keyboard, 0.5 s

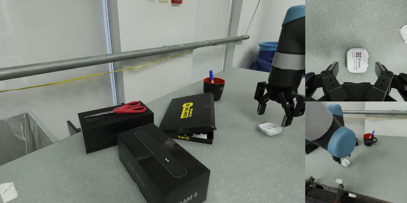R 366 272 488, 0 100 0, 35 0 -93, 72. Camera 322, 0 41 91, 100 1 0

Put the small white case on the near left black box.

> f18 x10
